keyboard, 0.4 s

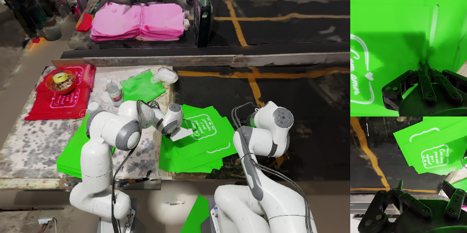R 365 823 529, 1 87 49, -100 0 1, 88. L 11 1187 634, 0 100 -2, -92 -1 -40, 9. Camera 1214, 1 82 57, 100 -1 0

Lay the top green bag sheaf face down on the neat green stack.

L> a2 r21 s2 x9
